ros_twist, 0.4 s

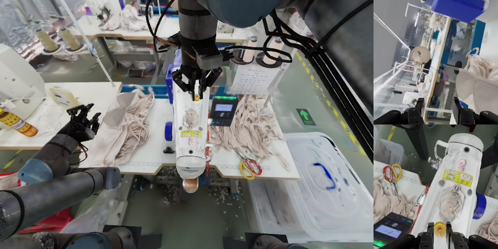R 411 -6 448, 0 0 -100, -29 96 0, 19. L 483 438 288, 98 -3 -19, -19 -20 -96, 44. Camera 77 -1 754, 59 5 -81, 4 -100 -3

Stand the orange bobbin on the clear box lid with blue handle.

right_twist: {linear: {x: 0.012, y: -0.145, z: 0.103}, angular: {x: 0.00, y: 0.00, z: -0.28}}
right_gripper: {position: 0.000}
left_twist: {linear: {x: 0.000, y: 0.000, z: 0.000}, angular: {x: 0.00, y: 0.00, z: 0.00}}
left_gripper: {position: 0.044}
